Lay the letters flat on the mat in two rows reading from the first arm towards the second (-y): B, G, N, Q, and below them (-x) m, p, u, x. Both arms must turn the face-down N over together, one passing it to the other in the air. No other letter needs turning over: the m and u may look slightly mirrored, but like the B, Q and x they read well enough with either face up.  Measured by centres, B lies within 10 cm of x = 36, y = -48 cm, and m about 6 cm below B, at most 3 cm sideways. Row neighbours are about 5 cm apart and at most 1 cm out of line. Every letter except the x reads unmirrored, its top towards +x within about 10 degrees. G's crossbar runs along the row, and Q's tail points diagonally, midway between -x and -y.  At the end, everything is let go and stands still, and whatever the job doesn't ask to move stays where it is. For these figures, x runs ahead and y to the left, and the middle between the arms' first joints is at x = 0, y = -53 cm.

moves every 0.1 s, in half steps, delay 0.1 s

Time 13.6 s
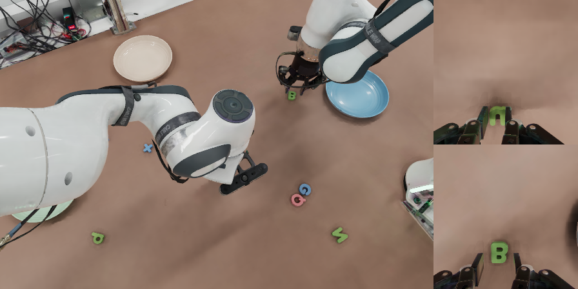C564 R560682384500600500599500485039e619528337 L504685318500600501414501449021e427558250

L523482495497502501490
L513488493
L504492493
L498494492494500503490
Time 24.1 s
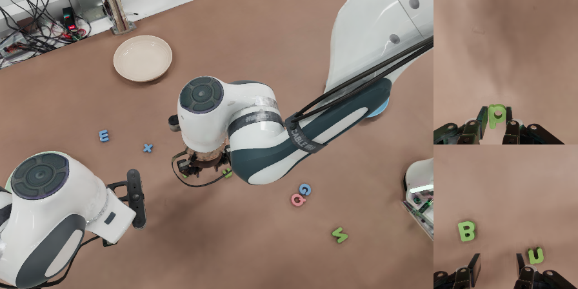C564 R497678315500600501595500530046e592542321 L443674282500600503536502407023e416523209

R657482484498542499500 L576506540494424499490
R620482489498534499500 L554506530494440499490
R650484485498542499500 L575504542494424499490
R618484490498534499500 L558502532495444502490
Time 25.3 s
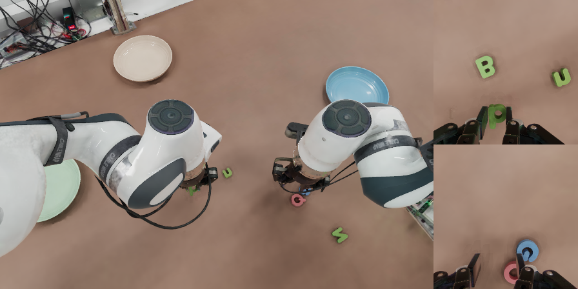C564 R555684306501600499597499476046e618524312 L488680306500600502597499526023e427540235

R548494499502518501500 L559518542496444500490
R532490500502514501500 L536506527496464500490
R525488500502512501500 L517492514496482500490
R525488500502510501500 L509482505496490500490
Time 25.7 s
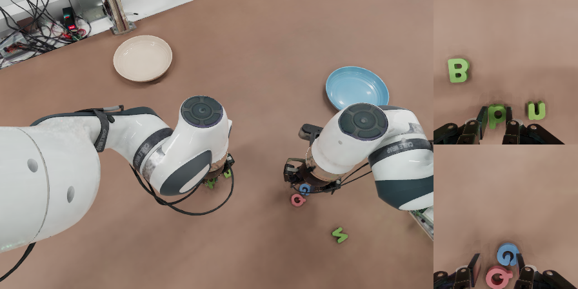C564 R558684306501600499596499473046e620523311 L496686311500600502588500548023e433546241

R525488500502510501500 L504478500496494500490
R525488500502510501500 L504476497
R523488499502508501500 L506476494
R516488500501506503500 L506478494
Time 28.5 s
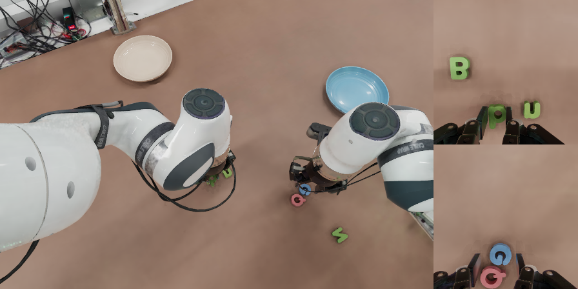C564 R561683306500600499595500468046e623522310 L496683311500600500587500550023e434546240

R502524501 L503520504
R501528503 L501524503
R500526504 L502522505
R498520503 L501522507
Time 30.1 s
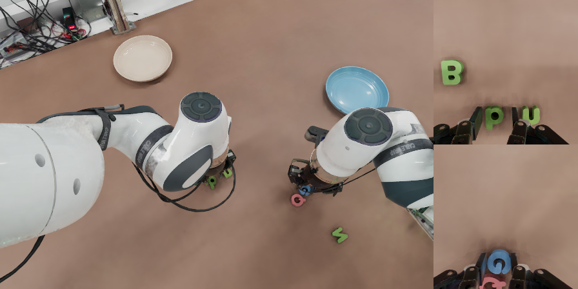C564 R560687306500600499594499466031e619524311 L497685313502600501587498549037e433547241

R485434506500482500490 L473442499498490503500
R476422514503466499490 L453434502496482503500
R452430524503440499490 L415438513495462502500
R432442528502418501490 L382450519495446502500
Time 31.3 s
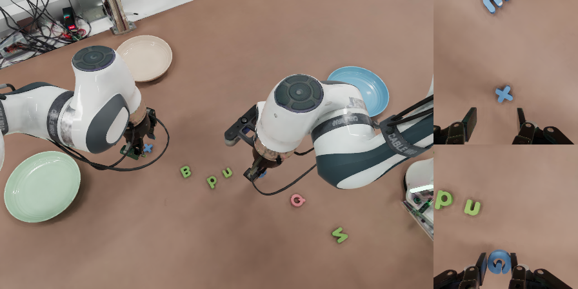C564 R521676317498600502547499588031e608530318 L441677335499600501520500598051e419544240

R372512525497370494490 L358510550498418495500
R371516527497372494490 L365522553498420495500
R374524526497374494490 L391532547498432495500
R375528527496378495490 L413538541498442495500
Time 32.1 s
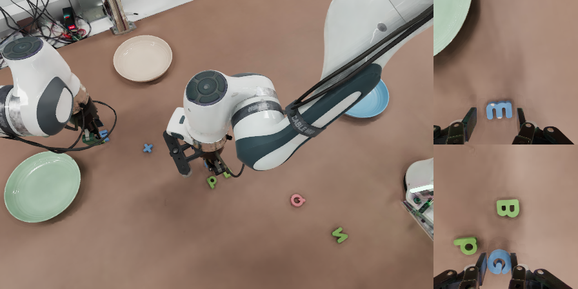C564 R492684324499600502448498585031e589548330 L413684345498600500473499596051e413550246

R478496502495478497490 L508496502498490495500
R491486500497486496490 L507494499498490495500
R497480501497490496490 L508496498498492495500
R500478500497492496490 L507496495498492495500
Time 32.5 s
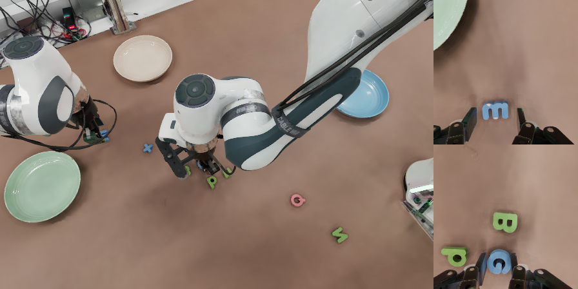C564 R489686324499600501443499582031e586552332 L413684346499600501472499596051e413551246

R500480500497492498490 L506498494497494496500
R500482500497492498490 L505498496
R502484501497494498490 L503498495
R502488501 L502498497
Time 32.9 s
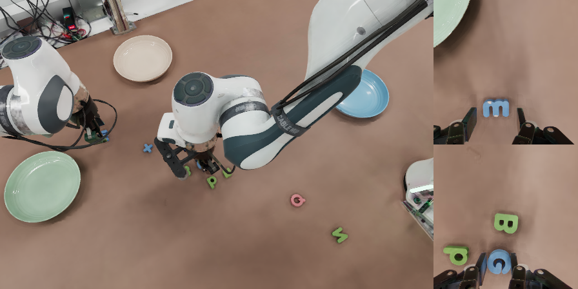C564 R489685324500600500440500580031e586552333 L414684346500600500469500595051e413551246

R502492501 L502496497
R503496499 L501496498
R502498497
R502500497
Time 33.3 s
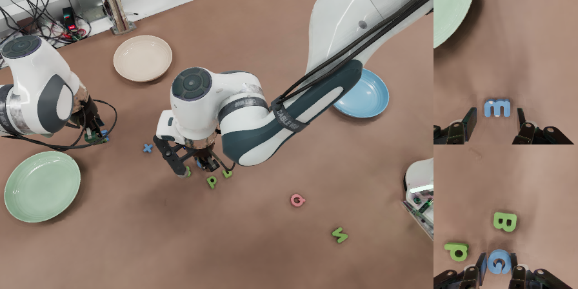C564 R489684324500600500440500580031e586552334 L414684346500600500469500595051e413551246

R504500497
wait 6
R498506499 L498506499
R494512499 L496512503500498500500
R494516499 L496518503
R493522501 L497524501
R493524501 L497526501
R491522500 L496526503
R489518499 L495522504
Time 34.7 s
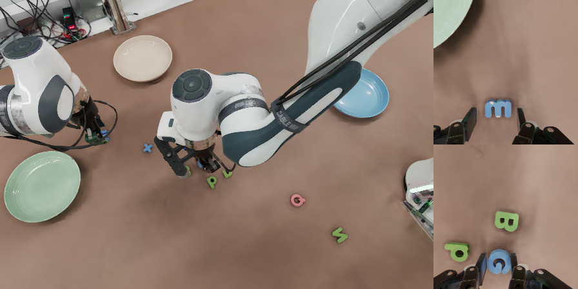C564 R489686324501600499440501580031e586552334 L414685345500600499469501595051e413552247

R487514499 L496518507
R486512501 L496514507
R486512501 L495514509
R486510501 L495514509
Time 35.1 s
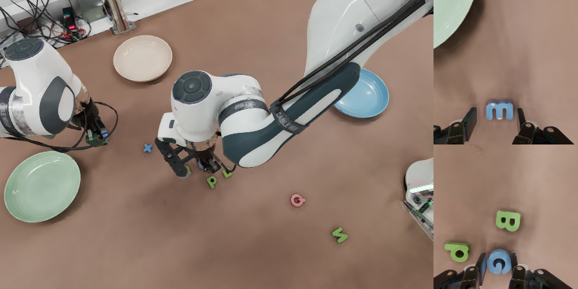C564 R490686324501600500440501580031e586553334 L414686345501600498469502595051e413552247

R484510500 L495512509
R487506499501500503514 L497506510502498501460
R491502500499500502514 L499502506502498501460
R496492500500500500514 L500490504502498501460
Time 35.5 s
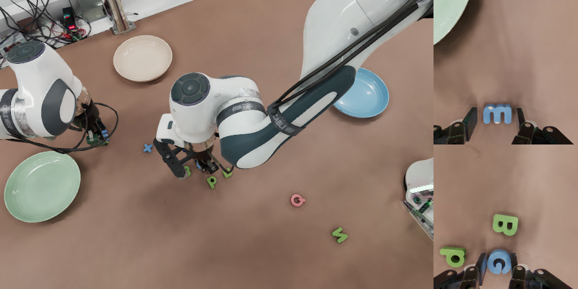C564 R488687324500600500440501580041e585554333 L414687346500600499467501595035e413553248

R499482502500500500508 L499480502502500501464
R503466499 L502464497500502500464
R508452498 L504448493500502500464
R535440487501506498500 L523436479500512500490
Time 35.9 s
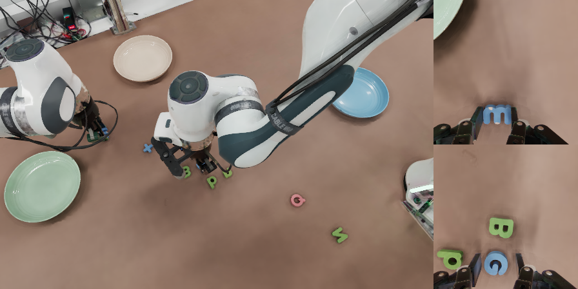C564 R486686324499600500440500580045e585553333 L413686348500600501467499594035e413552247

R562430479500512496500 L542428461497524501490
R615434465500526496500 L582438431495546502490
R660442454501536494500 L613450403495564502490
R700458444503546495506 L638468380494580503490
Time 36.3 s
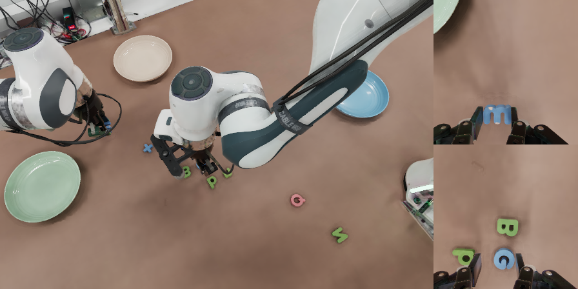C564 R491680320499600499447501585045e590546330 L423678347502600502482498598035e415548244

R725470440502552497506 L648478365495590504490
R739484440504554497505 L649484363499594506490
R742492442504556497500 L647486367502596505490
R737502448505556498500 L643494369503598506490
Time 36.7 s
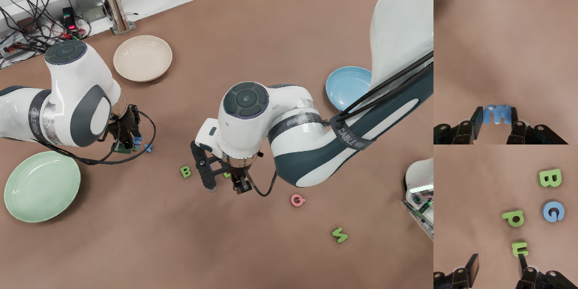C564 R518679308500600497470503595050e602534323 L449677331503600499525500597035e421542239

R729508451505554498500 L640500372503598506490
R695510462507546499500 L634510378503596506490
R665512470507538499500 L629516382503594506490
R617506487506528501500 L605520401503582506490
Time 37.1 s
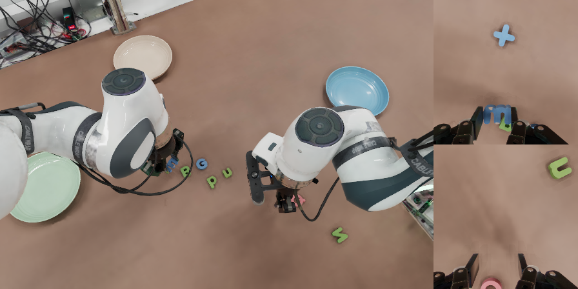C564 R545683299501600497493503600050e612527316 L473680315503600499566499575035e427540236

R580502496506520501500 L583522416504570505490
R550496505506512501500 L547520444504548505490
R534492509506508501500 L520518463503534504490
R525490512506504501500 L498512478503522504490
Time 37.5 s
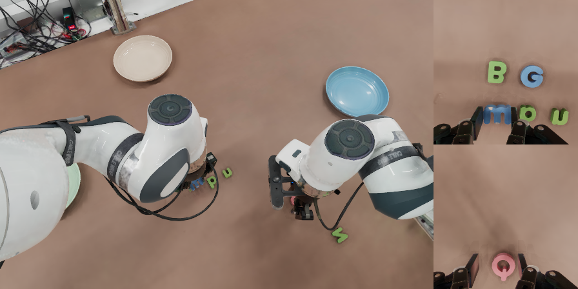C564 R551685297501600498500502600050e615525314 L486682306502600499583499555035e431540235

R525488512506504501500 L490508485503514504490
R525490512506502501500 L489502487503512504490
R524490514506502501500 L488500489503510504490
R523488513 L488500489503510504490
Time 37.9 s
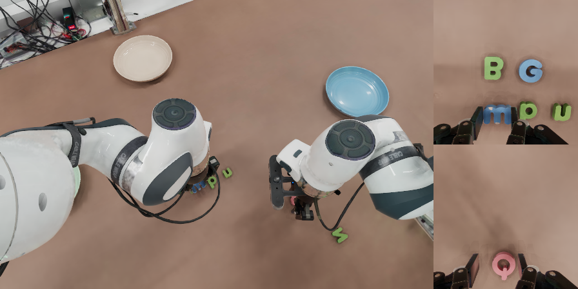C564 R552685297501600498501502600050e616525313 L486683306502600499584499553035e431541235

R517488510 L488500489503510504490
R510490508 L491500488503508502490
R503494502 L492498489
L493496492
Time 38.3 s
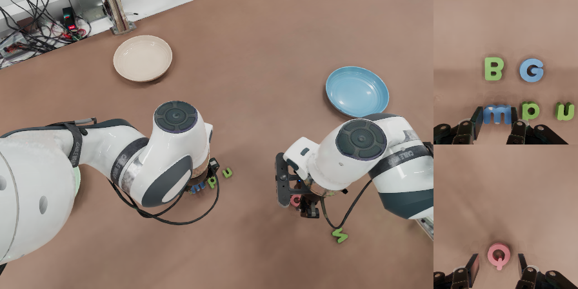C564 R555683299500600501502499600050e619524312 L486684305500600500587500550035e431541235

R497504496 L494492494
R497506496 L495490497
R497506496 L498490499
R497506496 L499492497
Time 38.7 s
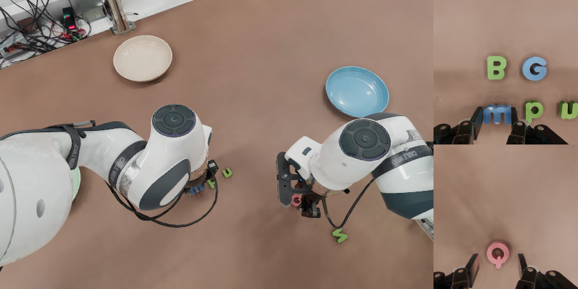C564 R555683299500600501501499600050e620523311 L485683305500600500587499550035e431540235

R497506496 L501496498
R497506496
R497506496
R497506496
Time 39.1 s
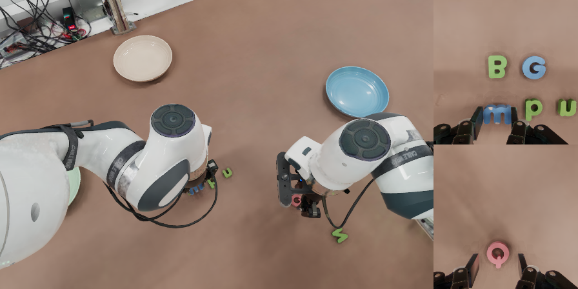C564 R555683299500600501501499600050e620523311 L485683304500600501587499549035e431539234

R497506496
R497506496
R495504497
R494502499
R495500502
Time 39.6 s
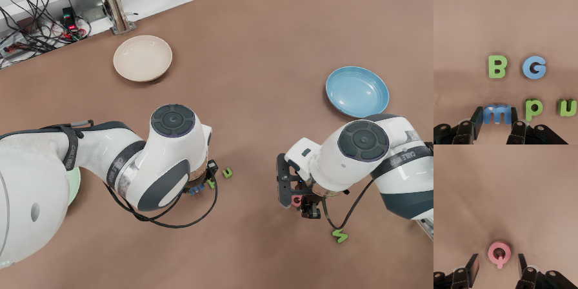C564 R555683298500600500501500600050e619524312 L485683304500600501587499549035e431539234

hold
hold
hold
hold
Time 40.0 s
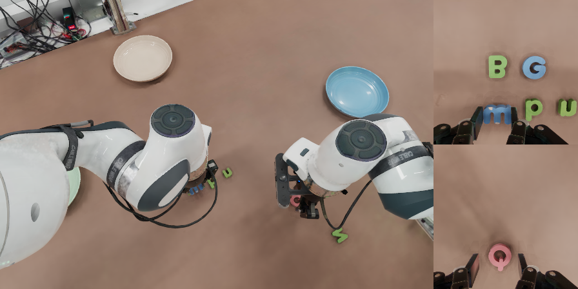C564 R554683299500600500502500600050e618524312 L485683304500600501587499549035e431539234

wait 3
R503506499 L502510501
R501514498500496500500 L502516501497498501490
R501520498 L501522503
R498524499498498499500 L500524504
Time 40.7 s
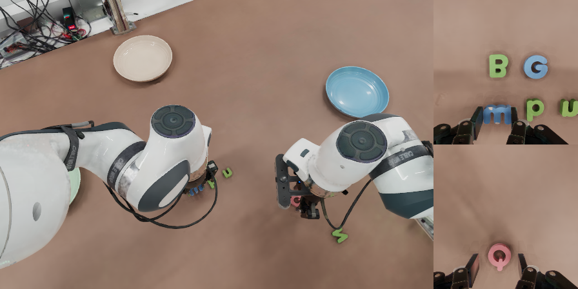C564 R555684298500600501499499600050e617524313 L485684303500600500587500550035e431540235

R497522501 L502518508
R497518498 L502512513
R495512497 L505506516
R496508495 L505504516
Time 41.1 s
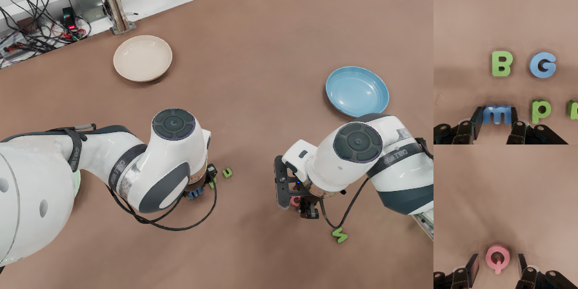C564 R555687299501600500499500600050e615525314 L484686302500600498586501550035e431541236

R496504495 L505502516
R496502495 L505502516
R495502497 L504504514
R495502497 L503504511
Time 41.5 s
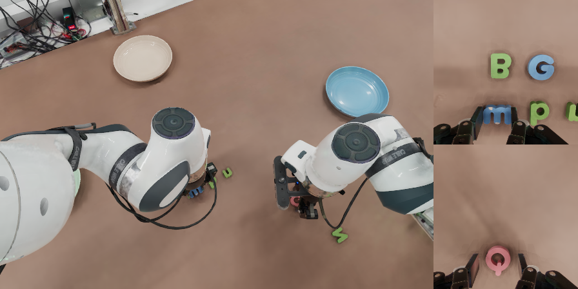C564 R555687299501600500499500600050e614526315 L484686304500600499586500550035e431541236

R497502498499500502460 L504504505502500501514
R499502497499500502460 L503502502502500501510
R501492498500500500460 L503490499500500500510
R502484501500500500467 L501482498500500500506
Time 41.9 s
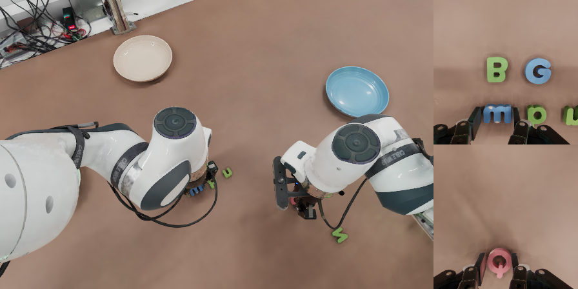C564 R554687298500600500499500600031e614526314 L485687305500600500586500550045e431542237

R502466501500500500468 L496464500
R501448503500500500468 L494448499
R488434521503500499468 L477436508497488501500
R478424543505500498490 L460426514497476501500
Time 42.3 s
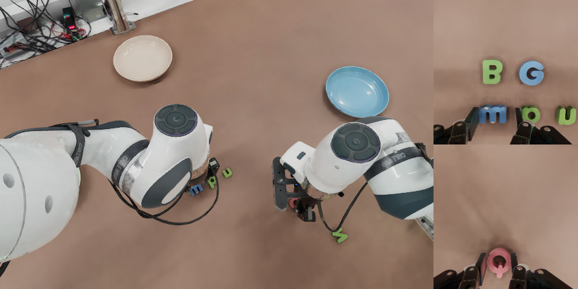C564 R553684296500600497501503600031e616525314 L486684307500600501586499551045e431541236

R453432572507506499490 L428436535496454500500
R433446588505508498490 L402450553496438500500
R413466603504512497490 L378474572494422499493
R400484611500514496490 L369494583492412498493
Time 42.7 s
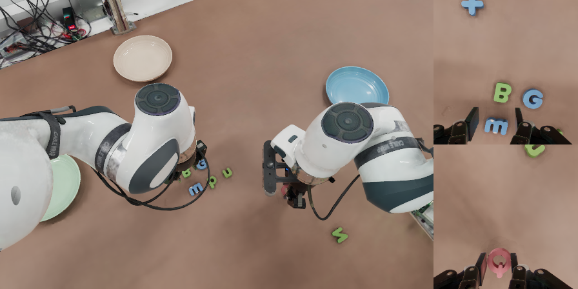C564 R543676306498600501507500600031e619524314 L474677317499600503569498572045e428539234

R389504614498514495490 L373510585493408496494
R383524611497516494490 L383524588493410496500
R383538604495516493490 L408532575492422493500
R382546597494518494490 L431536562492436493500
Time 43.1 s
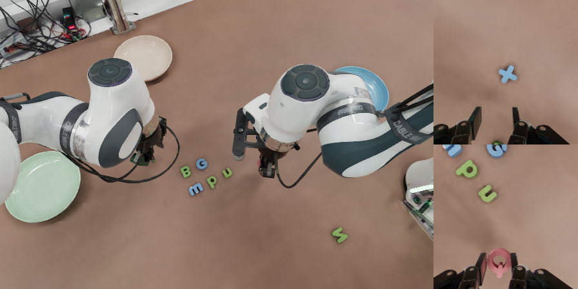C564 R524677326498600501516499599031e610530323 L452680332497600503526498596039e425543239

R398546581496514495490 L462528540492456493500
R413540566497512496490 L481520522492472493500
R443528541498508495490 L497508505492484493500
R465516522498506495490 L505498496494490494500
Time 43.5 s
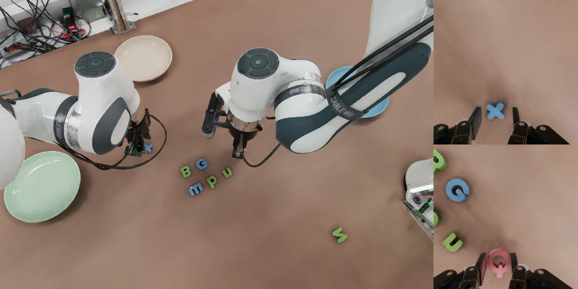C564 R512684336499600500522500598031e600537331 L447684337498600502513498599039e424547243

R484502509 L505494491494494494500
R495492502 L504492489494496494500
R500488500 L504492489494496494500
R503486499 L504492489494496494500
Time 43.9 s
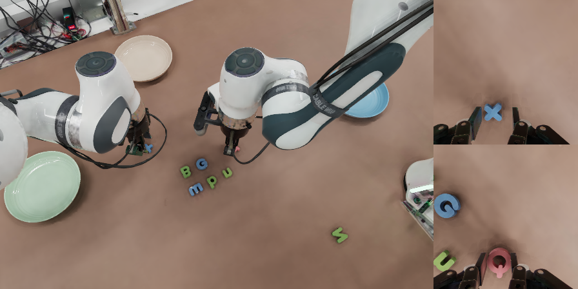C564 R510685337499600499523501597031e597540332 L448684337498600502511499599039e424548243

R503488499 L503492490494498494500
R503488499 L502492492
R503488499 L500494496
R504490497 L499494497
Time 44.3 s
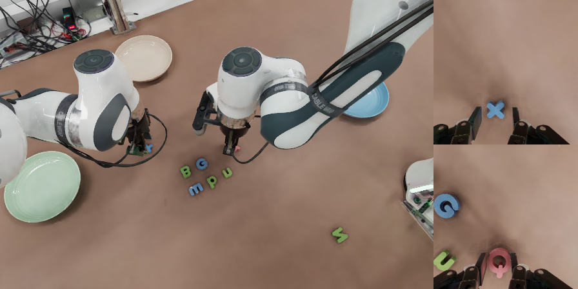C564 R510685337501600500523500597031e597540332 L448684337500600499510501600039e424548243

R504492497 L499496497
R504494497 L499496497
R504494500 L499496497
R504496500 L500498496
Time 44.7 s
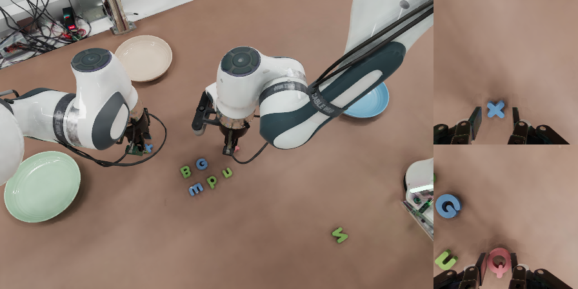C564 R510684337501600500523500597031e597540332 L448683337501600499510501599039e424547243

R506498501
R506500501
R506500501 L499500497
R505500498 L497500496
R504500500 L497500496
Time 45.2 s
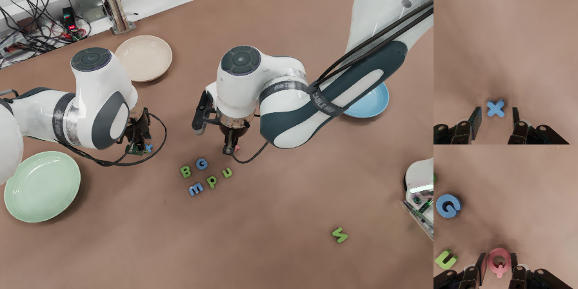C564 R510684337501600500523500597031e598540332 L448683337501600499510501599039e424547243

L497500496
L497500496
L497500496
hold
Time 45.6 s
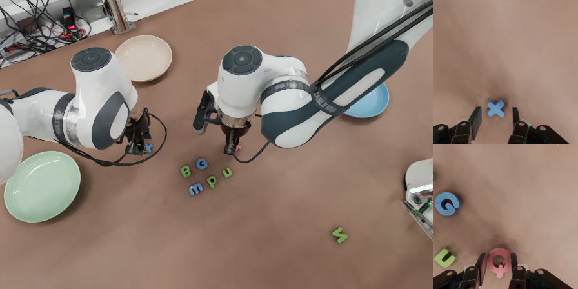C564 R511684337501600500523500597031e598539332 L448683336501600499510501599039e424547243

hold
hold
hold
hold
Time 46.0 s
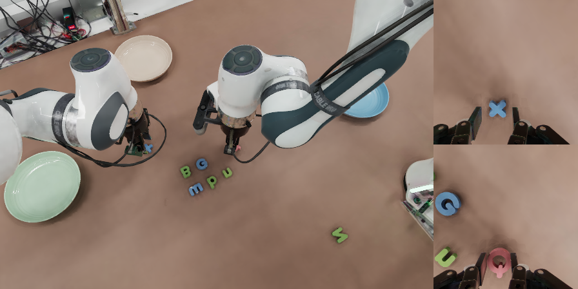C564 R511684337501600500523500597031e598539332 L448683336501600499510501599039e424547243

hold
R496508500 L501510503
R494514499 L500516504
R494520499 L500522504502498501500
R494526499 L500526504
R493526501 L501526507
R491526500 L501526510
R490524501 L504522514
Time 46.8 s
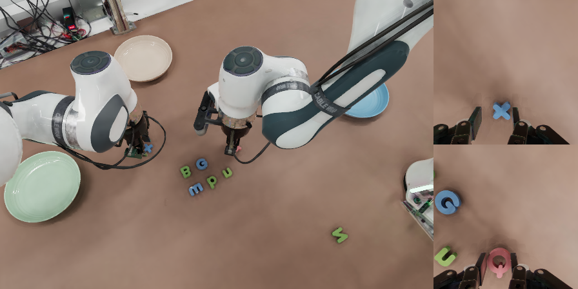C564 R511684337501600500523500597031e598539332 L447684334500600498510502599039e424547243

R489522503 L503520515
R489522503 L503518515
R489520503 L503518515
R489520503 L503518515
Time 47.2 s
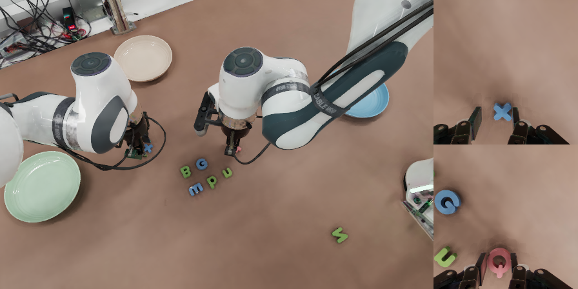C564 R511686337501600499523501597031e597540333 L447685335501600499510501599039e424548243

R489514503 L504518514
R490508501502498501514 L503512511502498501461
R490500501502498501514 L503506511501498503461
R493492501502500501514 L503490511501498503462
